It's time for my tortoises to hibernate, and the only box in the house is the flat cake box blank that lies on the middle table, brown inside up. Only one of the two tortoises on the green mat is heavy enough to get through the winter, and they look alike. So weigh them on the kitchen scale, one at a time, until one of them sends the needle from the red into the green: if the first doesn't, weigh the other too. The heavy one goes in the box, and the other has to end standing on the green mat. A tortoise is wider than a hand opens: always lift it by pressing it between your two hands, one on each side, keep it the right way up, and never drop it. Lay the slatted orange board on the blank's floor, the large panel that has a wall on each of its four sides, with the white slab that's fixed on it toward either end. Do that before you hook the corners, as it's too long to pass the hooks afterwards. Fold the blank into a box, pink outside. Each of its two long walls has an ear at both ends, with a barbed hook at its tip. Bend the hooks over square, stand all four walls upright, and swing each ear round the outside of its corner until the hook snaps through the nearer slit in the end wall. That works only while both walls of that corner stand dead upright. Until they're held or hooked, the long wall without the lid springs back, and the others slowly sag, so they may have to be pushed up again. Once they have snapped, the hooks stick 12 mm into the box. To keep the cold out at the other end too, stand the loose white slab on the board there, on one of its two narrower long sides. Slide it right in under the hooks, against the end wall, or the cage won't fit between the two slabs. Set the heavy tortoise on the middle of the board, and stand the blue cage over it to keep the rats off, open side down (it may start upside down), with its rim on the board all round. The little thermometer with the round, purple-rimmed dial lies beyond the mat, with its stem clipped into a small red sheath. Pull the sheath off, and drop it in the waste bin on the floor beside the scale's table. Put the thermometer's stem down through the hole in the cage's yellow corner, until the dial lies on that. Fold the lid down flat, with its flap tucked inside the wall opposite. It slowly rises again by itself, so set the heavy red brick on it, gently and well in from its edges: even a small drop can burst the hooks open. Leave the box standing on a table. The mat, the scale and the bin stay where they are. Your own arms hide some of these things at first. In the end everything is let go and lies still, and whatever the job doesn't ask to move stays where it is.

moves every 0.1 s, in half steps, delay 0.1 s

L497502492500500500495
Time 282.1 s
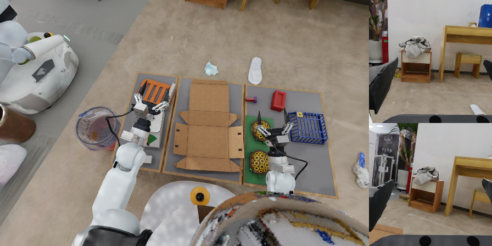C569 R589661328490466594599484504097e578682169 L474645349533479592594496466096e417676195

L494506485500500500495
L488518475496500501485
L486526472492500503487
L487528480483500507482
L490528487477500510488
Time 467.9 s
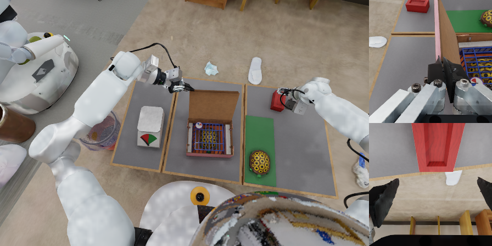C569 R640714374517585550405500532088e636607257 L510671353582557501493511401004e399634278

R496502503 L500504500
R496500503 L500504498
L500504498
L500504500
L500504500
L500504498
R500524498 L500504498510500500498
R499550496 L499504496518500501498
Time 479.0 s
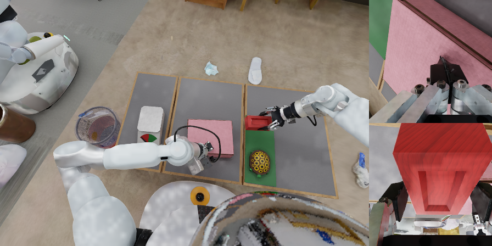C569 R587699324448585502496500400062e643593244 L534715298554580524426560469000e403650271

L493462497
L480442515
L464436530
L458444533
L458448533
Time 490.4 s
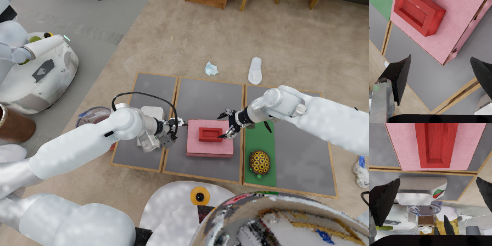C569 R535685313447585502495499400086e637589254 L495684312554581524426559468070e378617248

hold
hold
hold
hold
hold
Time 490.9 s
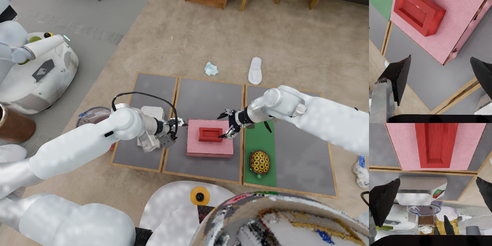C569 R535685313447585502495499400086e637589254 L495684312554581524426559468070e378617248

hold
hold
hold
hold
hold
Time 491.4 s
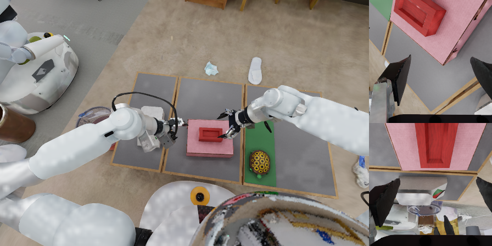C569 R535685313447585502495499400086e637589254 L495684312554581524426559468070e378617248

done
